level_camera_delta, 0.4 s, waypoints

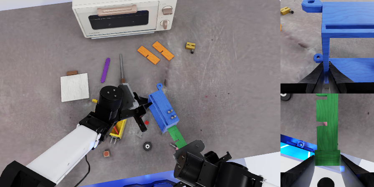R 159 660 12, -3 98 22, 88 -8 46, 37. L 32 690 221, 78 49 39, 45 -1 -89, 6. Camera 764, 0 94 34, 100 0 0

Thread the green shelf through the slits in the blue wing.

R496500511502500499488 L498500502500498501494
